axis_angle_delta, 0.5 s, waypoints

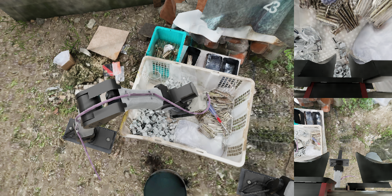R 276 -411 635, 49 1 -87, 0 -100 -1, 87. L 202 28 271, 3 -40 -92, -94 -32 11, 39. Camera 53 6 1196, 18 19 -97, 27 -95 -13

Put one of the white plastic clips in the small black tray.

right position: 0.0 0.0 0.0
left position: 0.0 0.0 -1.9; rotation: 1.00 0.03 -0.03 0.8; gripper: 4.0
